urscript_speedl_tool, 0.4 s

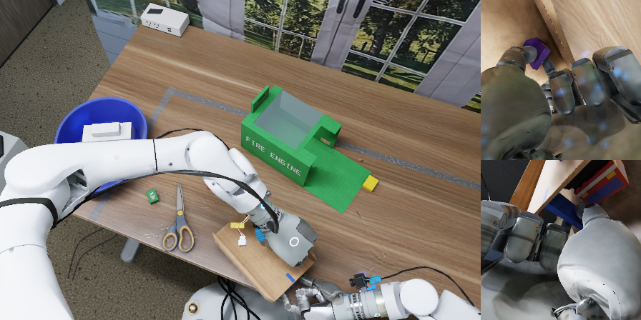R 111 991 189, -68 13 72, 72 -3 69, 7, tips -50 -153 229, -49 -168 230, -23 -142 136, -2 -144 133, 17 -151 126. L 103 930 245, 11 94 32, 93 2 -38, 6, tips -72 155 214, -73 170 216, -45 148 126, -24 150 123, -4 157 116. Camera 1034, 0 89 46, 100 0 0

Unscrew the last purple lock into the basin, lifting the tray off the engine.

speedl(in_tool([0.000, -0.005, 0.004, 0.00, 0.00, 0.00]), a=5) # right
rq_move(255) # right
set_thumb([0.000, 0.000, 0.000]) # right
set_index([0.000, 0.000, 0.000]) # right
set_middle([0.000, 0.000, 0.000]) # right
set_ring([0.000, 0.000, 0.000]) # right
set_little([0.000, 0.000, 0.000]) # right
speedl(in_tool([-0.001, 0.002, 0.000, 0.24, -0.01, -0.67]), a=5) # left
rq_move(255) # left
set_thumb([0.000, 0.000, 0.000]) # left
set_index([0.000, 0.000, 0.000]) # left
set_middle([0.000, 0.000, 0.000]) # left
set_ring([0.000, 0.000, 0.000]) # left
set_little([0.000, 0.000, 0.000]) # left
